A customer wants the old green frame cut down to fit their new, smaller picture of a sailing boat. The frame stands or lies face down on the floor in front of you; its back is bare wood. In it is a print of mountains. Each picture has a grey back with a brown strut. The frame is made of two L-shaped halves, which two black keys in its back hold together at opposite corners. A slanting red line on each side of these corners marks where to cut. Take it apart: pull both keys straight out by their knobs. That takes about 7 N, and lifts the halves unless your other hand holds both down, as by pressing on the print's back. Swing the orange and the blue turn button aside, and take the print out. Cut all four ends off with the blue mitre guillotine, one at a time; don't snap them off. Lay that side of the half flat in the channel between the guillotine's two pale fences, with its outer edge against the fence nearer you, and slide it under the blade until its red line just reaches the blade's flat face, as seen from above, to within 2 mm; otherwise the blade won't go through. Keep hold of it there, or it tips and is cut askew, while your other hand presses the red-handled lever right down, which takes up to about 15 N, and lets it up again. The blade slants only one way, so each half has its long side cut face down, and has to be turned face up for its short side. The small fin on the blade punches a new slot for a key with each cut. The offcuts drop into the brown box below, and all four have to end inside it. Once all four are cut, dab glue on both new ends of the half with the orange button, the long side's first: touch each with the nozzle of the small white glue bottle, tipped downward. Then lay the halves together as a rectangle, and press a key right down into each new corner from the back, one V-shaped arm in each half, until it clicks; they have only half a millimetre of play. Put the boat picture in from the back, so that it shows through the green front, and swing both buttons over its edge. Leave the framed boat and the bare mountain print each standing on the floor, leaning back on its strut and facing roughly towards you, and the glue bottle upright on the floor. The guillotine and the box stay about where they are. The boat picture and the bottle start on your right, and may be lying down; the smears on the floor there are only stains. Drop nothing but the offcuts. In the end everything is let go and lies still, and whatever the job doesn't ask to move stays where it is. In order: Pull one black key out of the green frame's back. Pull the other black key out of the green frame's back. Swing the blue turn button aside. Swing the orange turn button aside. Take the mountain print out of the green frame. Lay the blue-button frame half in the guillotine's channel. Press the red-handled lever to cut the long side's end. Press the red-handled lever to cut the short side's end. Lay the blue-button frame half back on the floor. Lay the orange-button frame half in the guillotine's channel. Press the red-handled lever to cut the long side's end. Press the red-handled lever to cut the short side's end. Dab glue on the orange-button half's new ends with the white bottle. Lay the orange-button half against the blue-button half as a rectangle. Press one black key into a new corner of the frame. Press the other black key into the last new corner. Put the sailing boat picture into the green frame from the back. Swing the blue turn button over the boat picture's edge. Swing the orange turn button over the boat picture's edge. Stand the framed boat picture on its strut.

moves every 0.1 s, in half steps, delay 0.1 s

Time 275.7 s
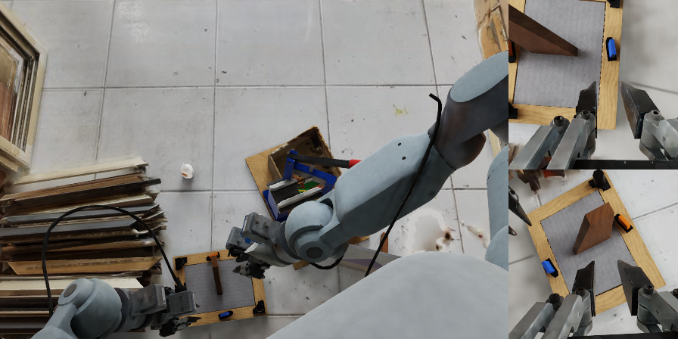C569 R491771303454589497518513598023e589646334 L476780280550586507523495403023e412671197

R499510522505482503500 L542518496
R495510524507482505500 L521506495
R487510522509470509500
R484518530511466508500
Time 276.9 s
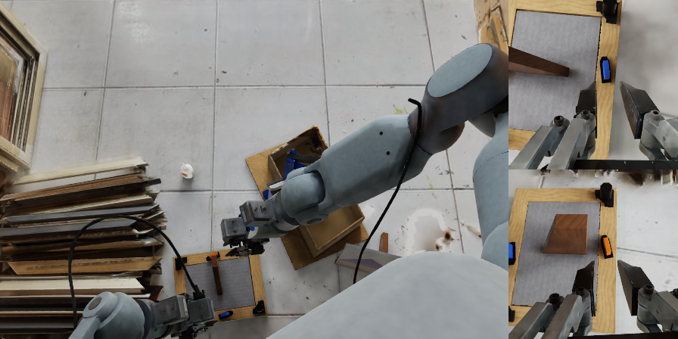C569 R485777313447584487476501597023e581646336 L481782279550586510524497403023e414673195

R493510503502490501500
R498506503
R500504503
hold
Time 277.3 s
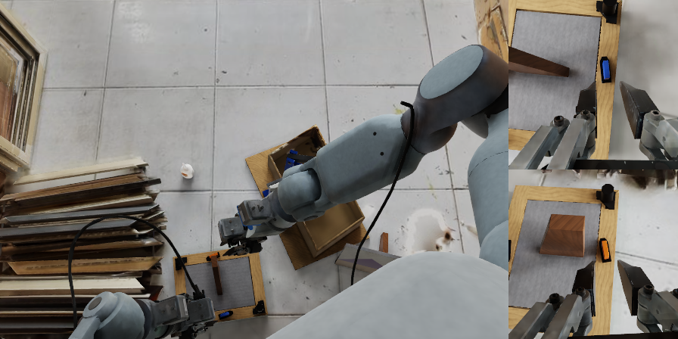C569 R484779313447584485473500596023e578646336 L481782279550586510524497403023e414673195

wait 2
R492512497 L509516501
R485520497 L515530503
R491516496 L514524498
R491514499 L511522495
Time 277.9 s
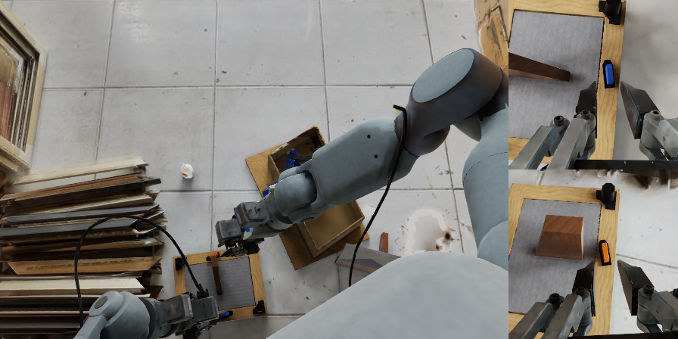C569 R482781312447584485472500596023e576648336 L483786280550586510524497403023e416675196

R488514499 L512522501
R488514496 L516522499
R491512499 L508518499
R491512499 L505510496497502500485
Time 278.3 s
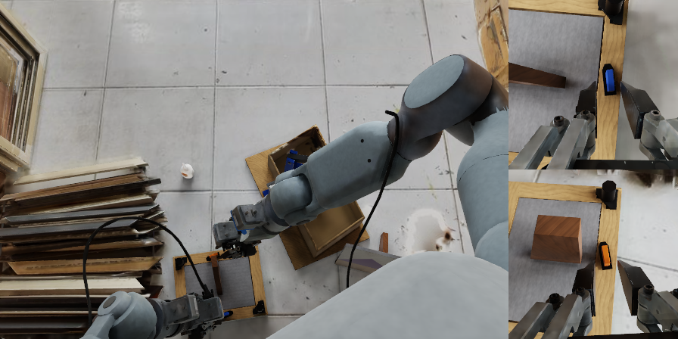C569 R481784312447584485472500596023e574650335 L485789281550586510524498403023e418677198

R490512497 L502502497498502499485
R491512496 L500498500500500500489
R490512497
R491508499
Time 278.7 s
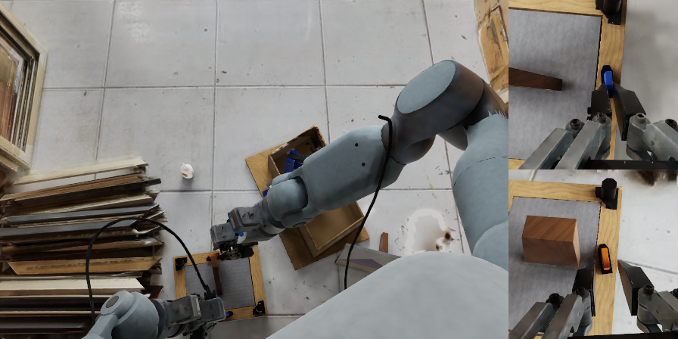C569 R479786312447584485472500596023e572652334 L486790280550586509524497403007e419678197

R496504499500500500485 L499498502499484502500
R498500499500500500485 L499498502498470503500
R498500496501484498490 L501498498498464503500
R498500496503468495500 L501498498497464505500
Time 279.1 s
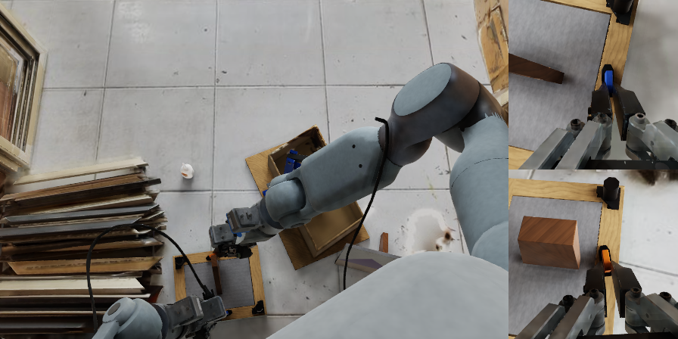C569 R479787312448584483468499595007e570652335 L485790281545588517541496409006e420678193

R500500497503462495500 L503498500497464505500
R501500498503462495500e465490505 L503498500498464503500
R503502500505462493500e464492502 L504498501498462503500
R500502500505464493500 L503498502498462503500
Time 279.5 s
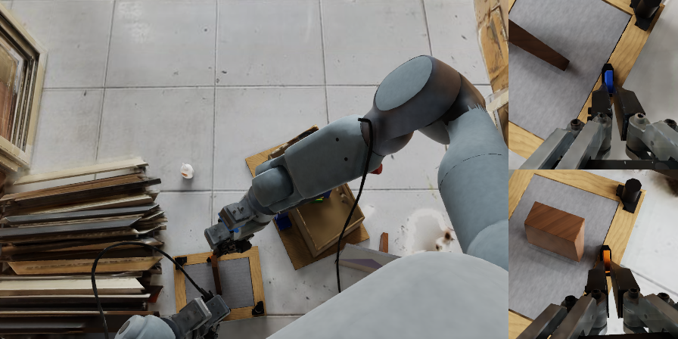C569 R479787312458587473443498582006e562649336 L484790280536590526564496423006e426680185

R500502500503462495500 L503498502498464503500
R502500501503462495500 L502498501498464503500
R502500501505462493500 L502496501499462502500e566522459
R502502501505462493500 L502496501497462500500e563516459
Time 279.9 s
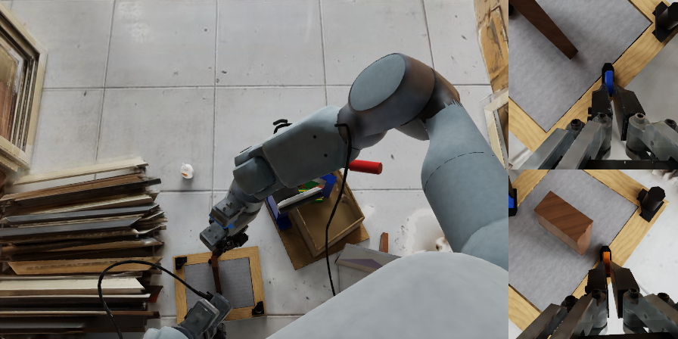C569 R479787311470589465423499563006e553648336 L484790280525591532582497443006e433683179

R502502501505462496500e464502492 L502498501498462499500
R504502505507464497500e473504490 L502498501497464500500e443484538
R500502503507466497500 L502498501496468502500e465494532
R499502502507464497500 L502498501498468503500
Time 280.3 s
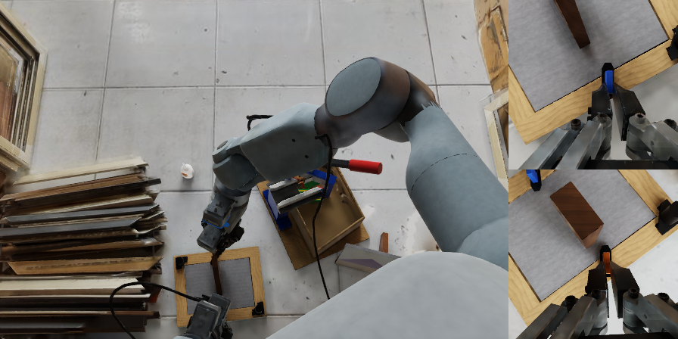C569 R479787311482591462408499540006e545648334 L483790280516592536595496468006e436684178

R500500503506464499500 L503498502499464502500
R501500506506464499500e476508488 L504498501498464499500
R501500506507464497500e479510488 L504498501498464499500
R494500501506466499500 L503498500498462499500e540514492
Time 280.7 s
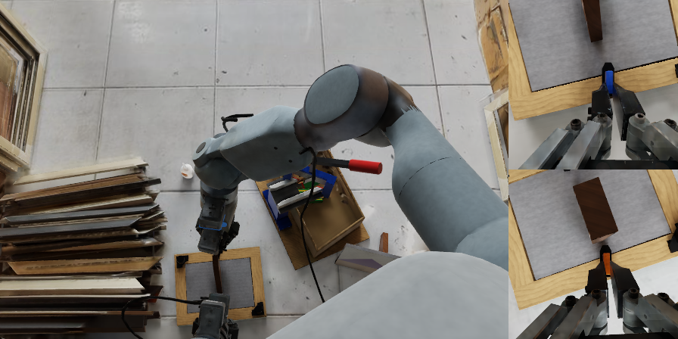C569 R479787312494593463401499513006e538648332 L483790280505592538600498494006e442687176

R496500499506464499500 L504498501501478498513e503504507
R499500502506464499500 L503498502500496500513
R499500504504480501512e493508493 L500498503500500500510
R498500503503494500512e508510499 Le488498506
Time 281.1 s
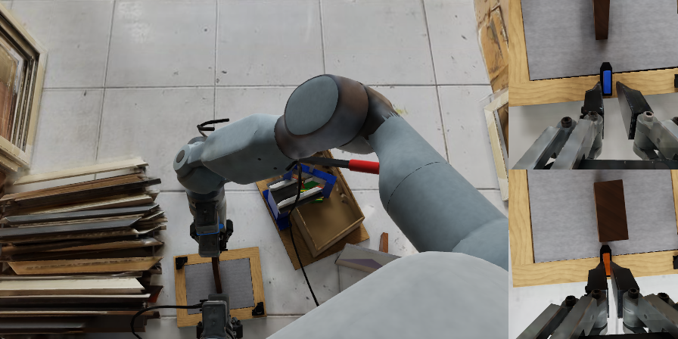C569 R479787312503594466400499490009e533648330 L483790279501593538600497503018e445688176

R498500499500502500509 L499498504e488498506
R497500498
hold
hold
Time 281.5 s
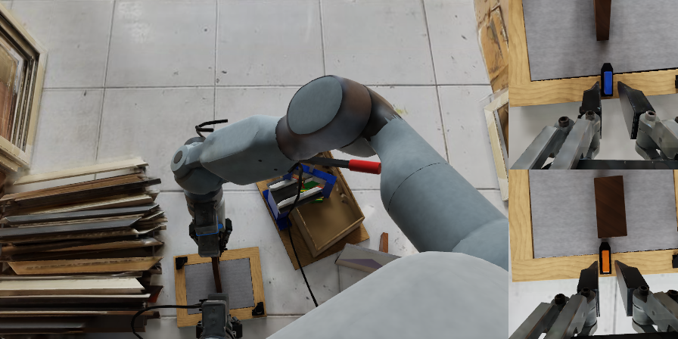C569 R479787312503594466400499491017e534648330 L483790280501592538600497504018e444688176

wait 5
R500472510 L500480500
R498444520 L500460500
R503430534 L502468501e473490508
R513432534502504501500e553462535 L504488501e465492519
R526436533504506501500e565466533
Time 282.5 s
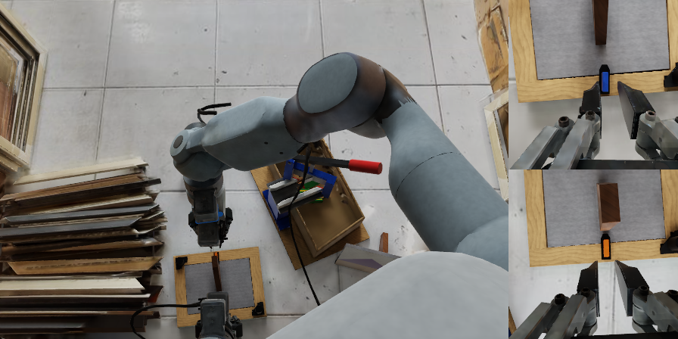C569 R481776318503594467400500492017e540641335 L483785280502593538600497504018e441687177

R513456516
R527444521503502502500 L498468520498506506518e480502532
R552426537506506499500 L498436540496510512518e459500572
R554424548508508499500 L500434556509506509513
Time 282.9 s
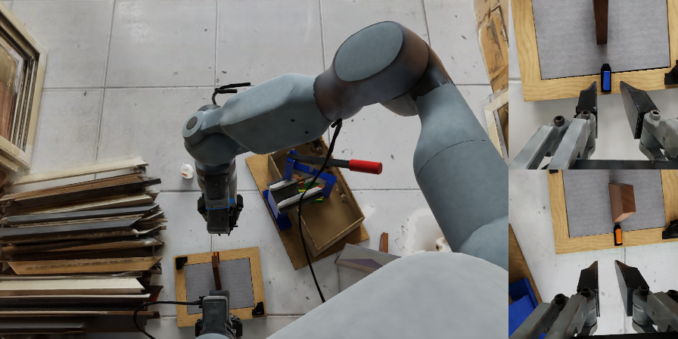C569 R488764325501595470400500497017e552634340 L482780283499594535600501501032e436686182

R540436531504506501500e566456517 L500456542517500500500
R538444522504504501500e564466511 L497474522517496497500e466482510
R525460520 L498482516511496498500e463482521
R519456518504504501500 L499482519513498499500
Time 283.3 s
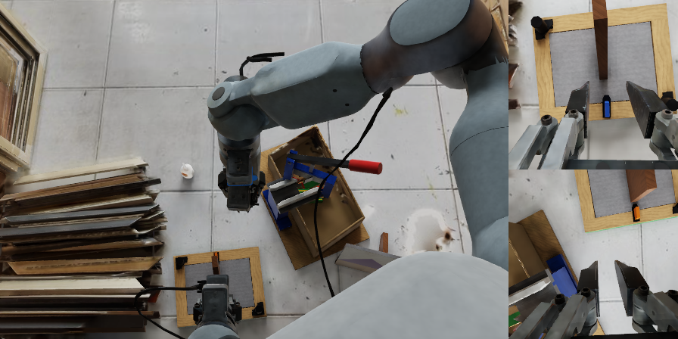C569 R496753330499596473400500501017e565624344 L482773289498589545600501503036e430684187

R527448524504506501500 L497480522516494499500
R533440536504508501500 L496482519517492497500
R521458522 L502488511511496498500e487492505
R522460521504504501500 L501498513508498499500e487494511
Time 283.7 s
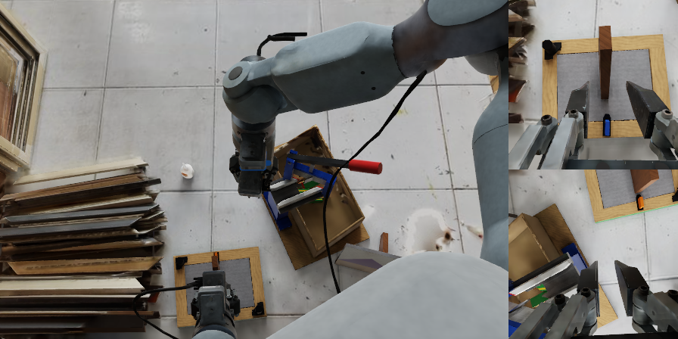C569 R502744336498597476400500506017e574618344 L481770293497584554600499508036e428683188

R528458520507504500500 L496498527511496498500
R529458525507504500500 L494504525508496499500
R526466516503504500500 L496506519507496500500
R521474515e531492495 L496502517507496500500
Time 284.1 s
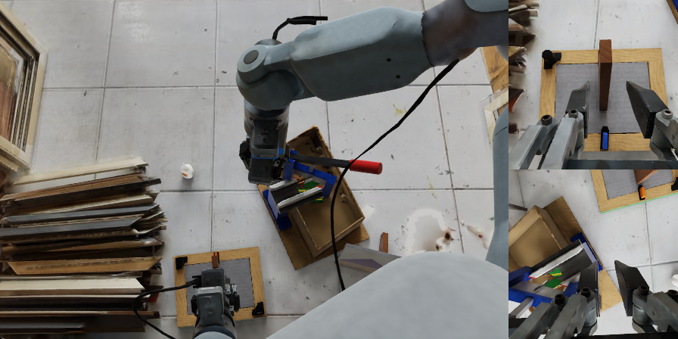C569 R507736340497598480400499509017e580613344 L480769299496580560599497510036e427682189

R511486508e518500495 L499512512
R499496502 L500518510
L500518510
L497510508
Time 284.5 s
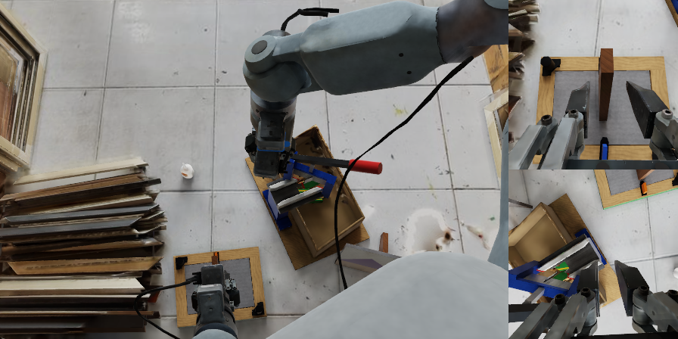C569 R508735341497598480400499510017e583613343 L480771301496579561599497511036e428683190

L500510507
L499510509
L500512510
L497514510
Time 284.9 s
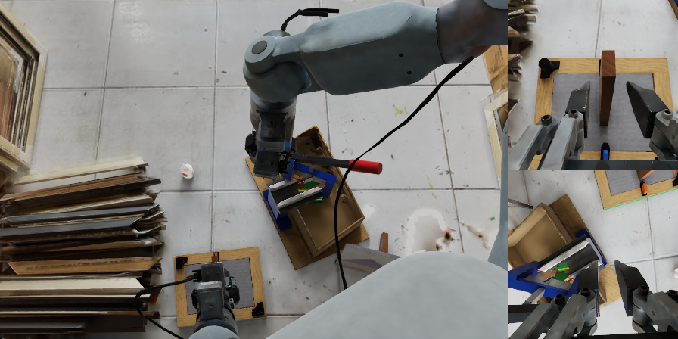C569 R508735341497598480400499510017e583613343 L480773302496579561599497511036e429684192

L500510507
L498504503499502502465
L502500501500502500465
L502500501500500500476
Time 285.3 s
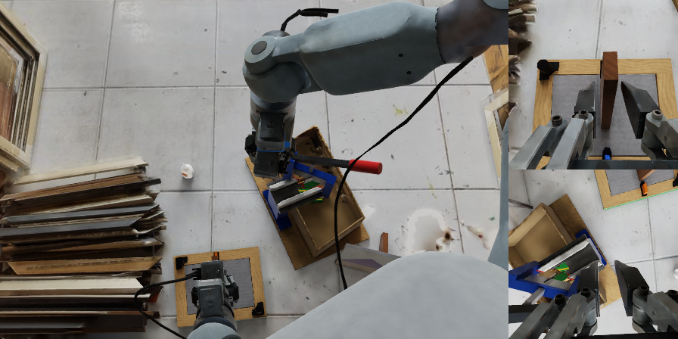C569 R508735341497598480400499509017e583613343 L480774303496579561599497511012e429684192

L500500500500500500489
L502500501500500500489
L502502501500500500489
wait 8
L501492498
L500484497
L501478491492498497490
L502474487485494494490
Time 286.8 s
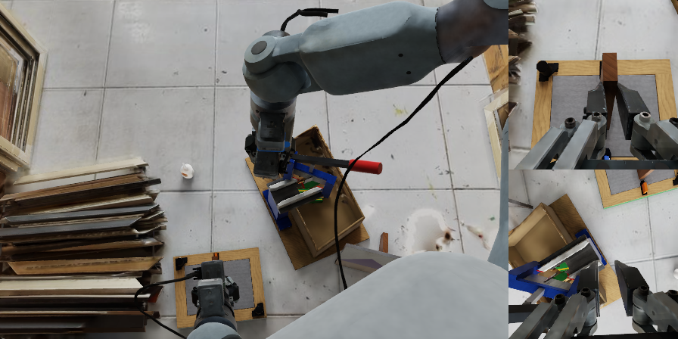C569 R508735341497598480400499509017e583613343 L480774301496582558599497511012e429685193

L504470491482494495490
L505468493482494495490
L505472493485494494490
L501476496485494494490e485496531
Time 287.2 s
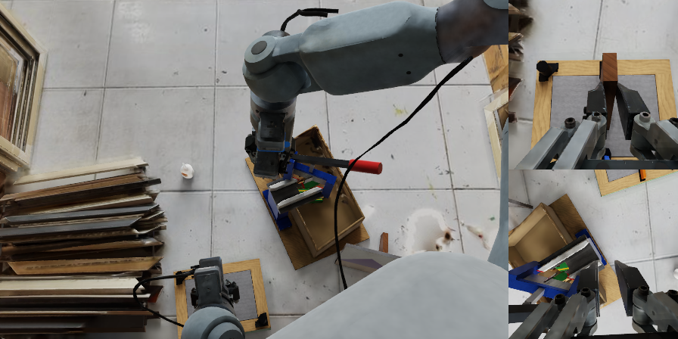C569 R508735341497598480400499509017e583613343 L480770297497589545599495516012e430685195

L501482491483494496490e478492541
L499480494485496497490
L504484491483496496490
L504486491482494495490e485492538
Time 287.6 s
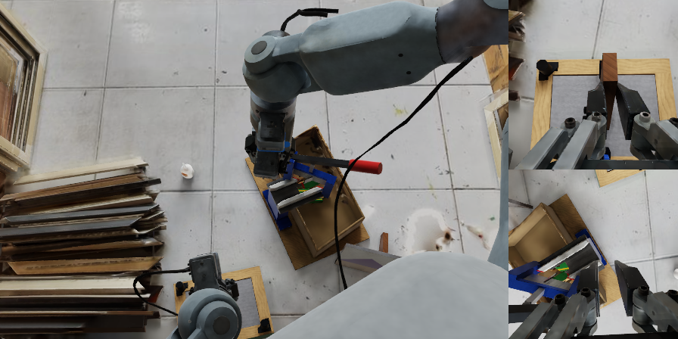C569 R508735341497598480400499509017e583613343 L481769292499595531598494521012e428684201

L500486493483494496490e477486547
L493488493485496497490
L498494489483496496490
L500494490481494496490e484488543
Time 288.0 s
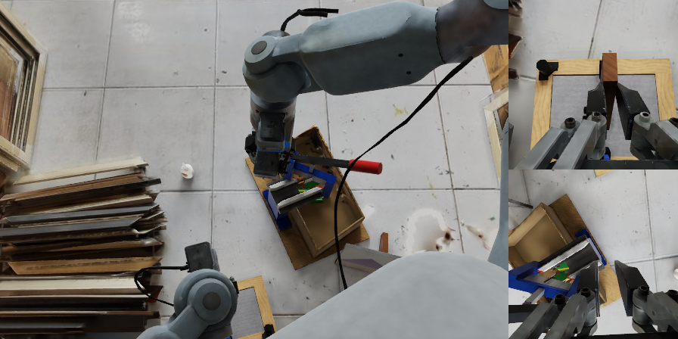C569 R508735341497598480400499509017e583613343 L482768289502598518596493526012e426683208

L497494490481494496490e476480551
L493494493482496497490
L496500488482496497490
L499502487483494496490e483480542
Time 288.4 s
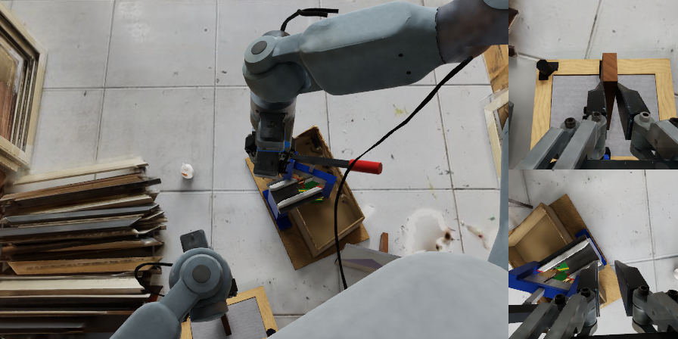C569 R508735341497598480400499509017e583613343 L482768285505600503595494531012e423681215

L498504489482494495490e475472549
L491504489482496497490
L494510488482496497490
L499512487485496497490e488480541
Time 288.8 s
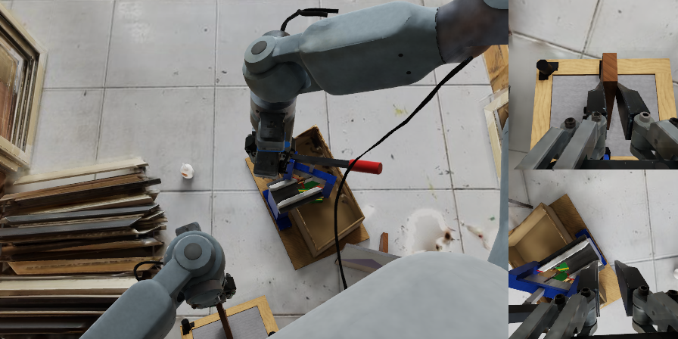C569 R508735341497598480400499509017e583613343 L483769281509599490593495535012e421678222

L497510493488496499490e482472543
L492508494490498500490
L499508492488498499490
L500508490488498496490e490478535
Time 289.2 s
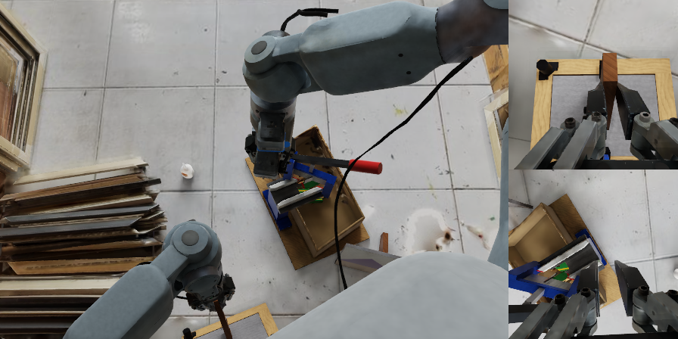C569 R508735341497598480400499509017e583613343 L483772279511598482592497538012e420675228

L499506494491498499490e482468539
L491504499
L496502499
L497500498
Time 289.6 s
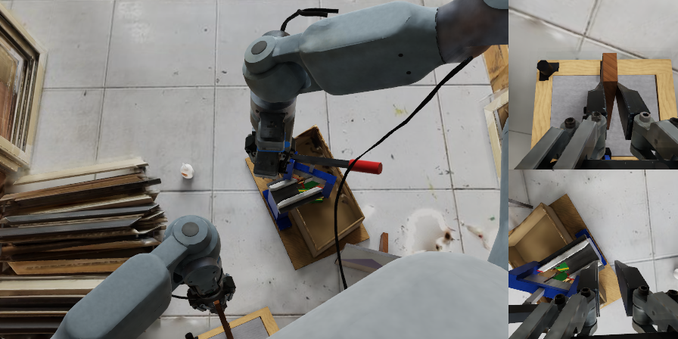C569 R508735341497598480400499509017e583613343 L483772278512597478592497539012e419672233

L497500498
L497500498
L497500498
L497500498
L497500498
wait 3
L498504499500500500506
L500506500
L495514514e492478531
L489520529e494470547
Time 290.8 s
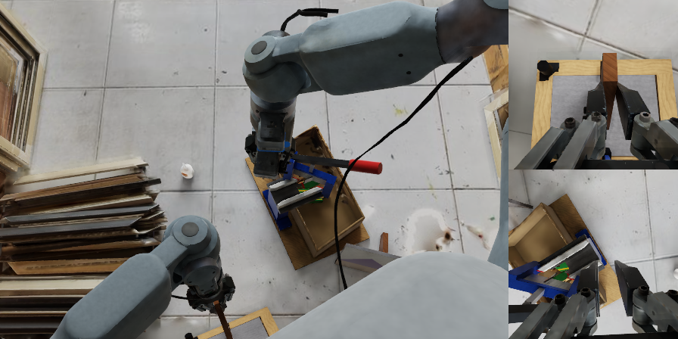C569 R508735341497598480400499509017e583613343 L483773279512597478592497539012e418671235

L483522534
L482522536
L485528536e508484537
L486530534e509480543
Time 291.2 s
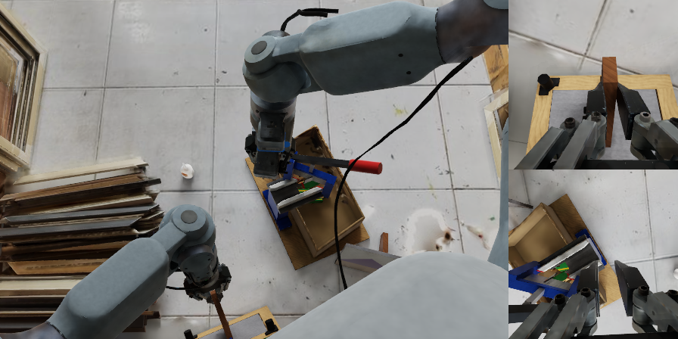C569 R508735341497598480400499509017e583613343 L480778286512597478592497539012e419668242

L485530531
L486532530
L486532527
L489532522e517496524
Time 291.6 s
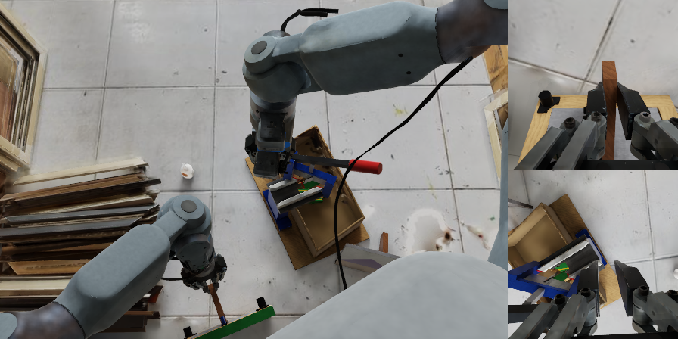C569 R508735341497598480400499509017e583613343 L478783291512597478592497539012e421666247

L495520511e509492521
L496516509
L496518512
L495518511
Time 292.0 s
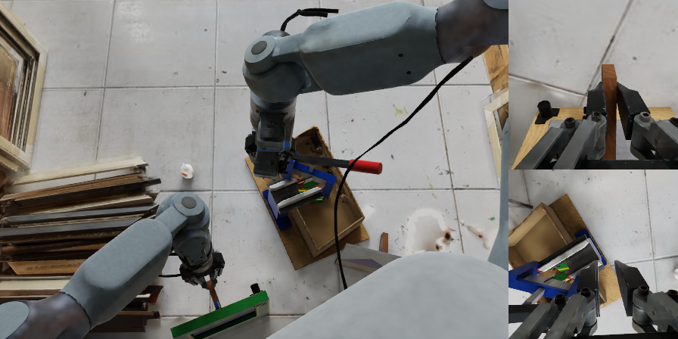C569 R508735341497598480400499509017e583613343 L477787294512597478592498539012e424666251

L497514508
L498514506e507492517
L499516504e508490520
L498514506
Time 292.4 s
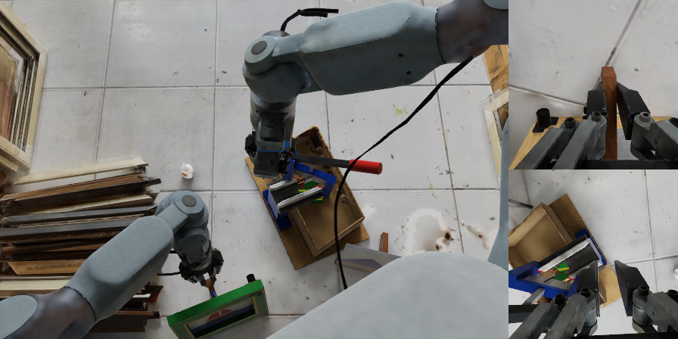C569 R508735341497598480400499509017e583613343 L476790295512597478592498539012e425665253

L498514506
L499510504
L502506501
L502504501
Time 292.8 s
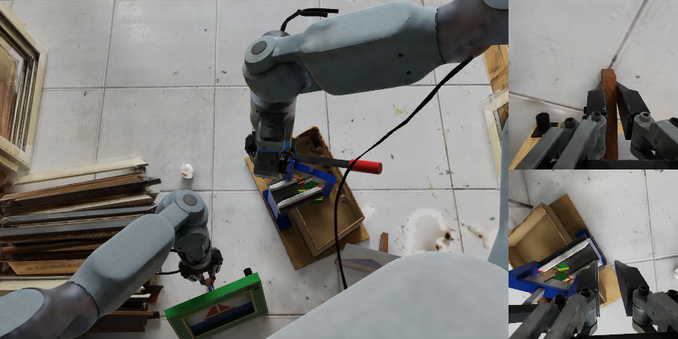C569 R508735341497598480400499509017e583613343 L476791295512597478592498539012e426665254

L502504501
L502504501
L502504501
L502504501
L502504501
L502504501
L502504501
L502504501
L502504501
L502504501
L502504501500500500529
L502504501500500500529
L506502499501500498522
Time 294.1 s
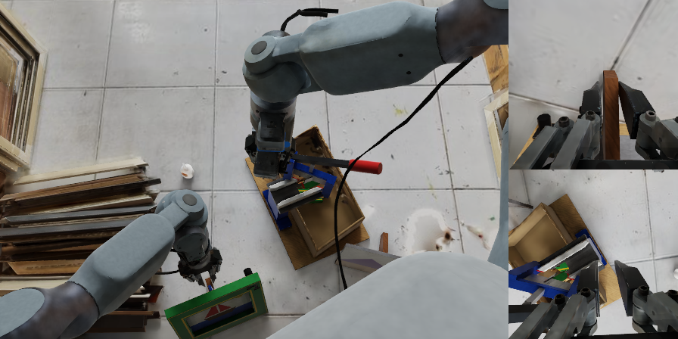C569 R508735341497598480400499509017e583613343 L475792296511597478592498539034e426665254

L510500500500500497506
L510500500
L510500500
L507500500
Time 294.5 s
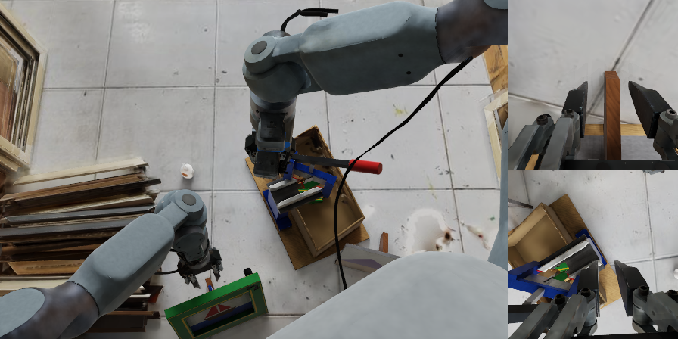C569 R508735341497598480400499509017e583613343 L475792296512597478592498539040e426664254

L503462520
L497424539
L493400561
L494400560
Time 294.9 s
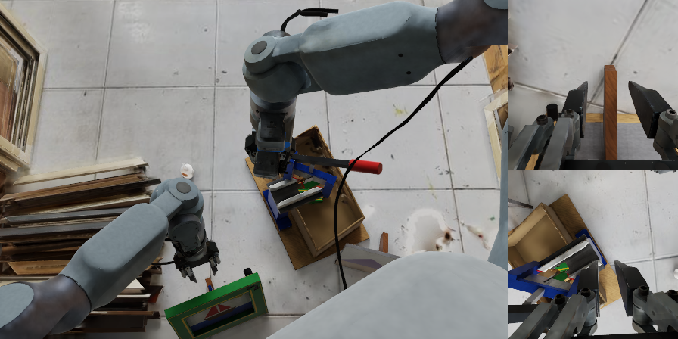C569 R508735341497598480400499509017e583613343 L473780301511597477592499540040e424661256

L502440536
L507476517e497500498
L510498500e502510494
L512500501
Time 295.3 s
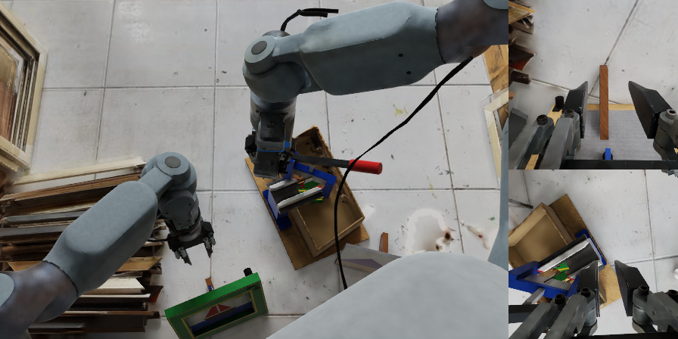C569 R508735341497598480400499509017e583613343 L472773305511597477592498539040e422657258

L509500501
L509500501
L509500501
L506498502
L506498502
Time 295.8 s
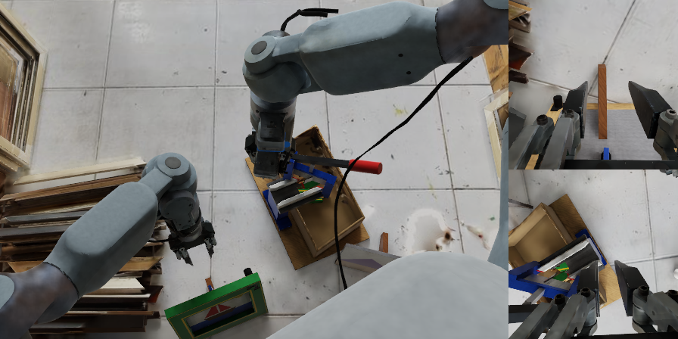C569 R508735341497598480400499509017e583613343 L473773305512597477592498539040e422657257

L504500501
L504500501
hold
hold
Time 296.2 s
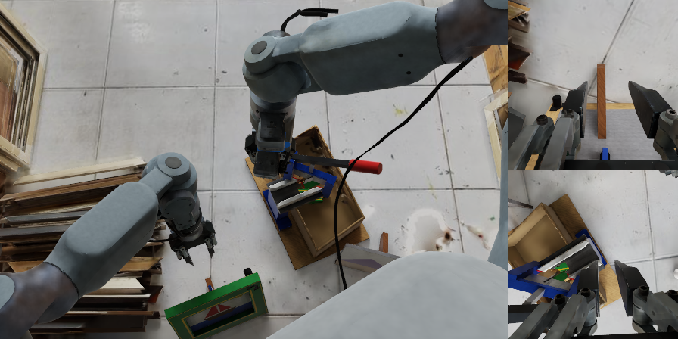C569 R508735341497598480400499509017e583613343 L473773305512597477592498539040e422657257

hold
hold
hold
hold
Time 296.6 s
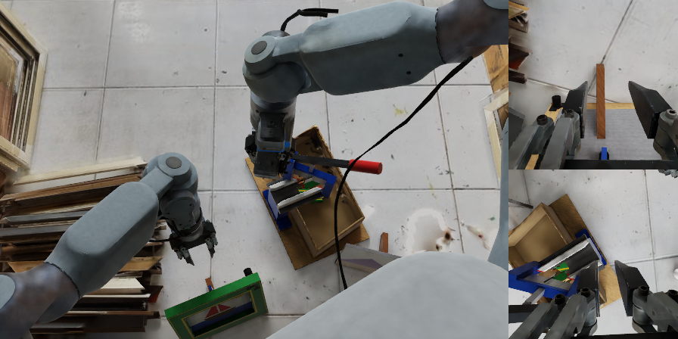C569 R508735341497598480400499509017e583613343 L473773305512597477592497539040e422657257

hold
hold
hold
hold
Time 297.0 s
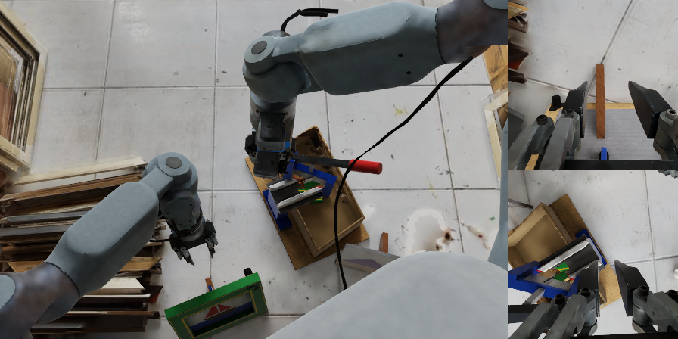C569 R508735341497598480400499509017e583613343 L473773305512597477592497539040e422657257

done
